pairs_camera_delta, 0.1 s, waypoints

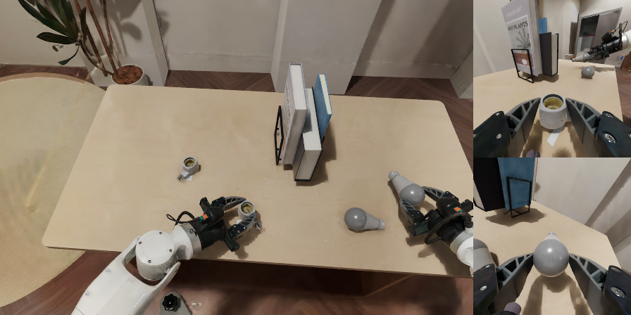R 449 96 772, -19 -47 86, 90 -44 -4, 57. L 26 132 770, 80 -30 52, 56 70 -45, 41. Camera 770, 0 -56 -83

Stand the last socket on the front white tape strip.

R: position x=+17 y=+12 z=+24 rotation rx=-0.3 ry=+0.0 rz=+1.6 grip=-41 | L: position x=-2 y=+9 z=+12 rotation rx=-0.9 ry=+0.8 rz=-0.6 grip=-41
